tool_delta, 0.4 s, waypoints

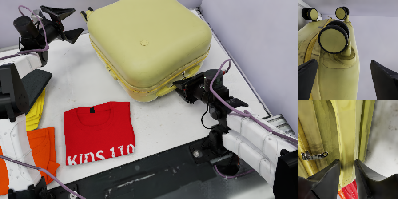R 109 644 427, -40 52 76, 31 85 -42, 22. L -300 524 664, 55 1 84, -1 -100 1, 90. Camera 719, -1 87 49, 100 1 0

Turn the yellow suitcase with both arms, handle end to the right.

R503497500501502499478 L502492516500496500501
